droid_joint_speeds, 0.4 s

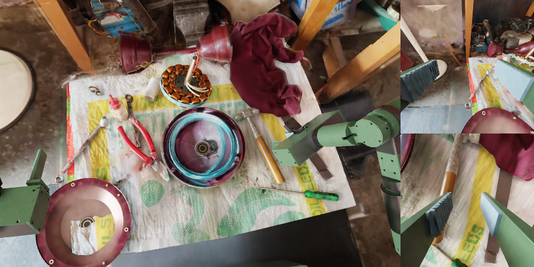R joints 126 -83 -108 -91 22 105 -7, 493 -196 52, 27 16 -95, 50 -86 -1, 42. L joints -70 -86 107 -142 20 56 -17, 464 395 189, 93 -1 -38, 0 -100 2, 86. Camera 287 72 743, 34 -7 -94, -11 -99 4

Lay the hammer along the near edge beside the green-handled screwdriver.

[0.08, -0.41, 0.05, 0.29, -0.59, -0.07, 0.43, 0.50, 0.00, 0.00, 0.00, 0.00, 0.00, 0.00, 0.00, 0.00]
